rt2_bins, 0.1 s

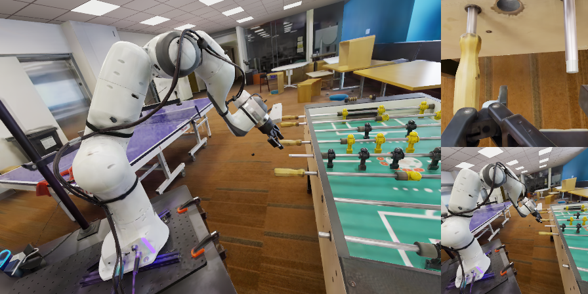R 720 126 133, 53 -19 -83, -67 -69 -27, 73. Camera 139 -528 562, 32 85 -42, 88 -42 -19

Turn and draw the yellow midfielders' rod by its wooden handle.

0 127 144 131 123 115 124 25
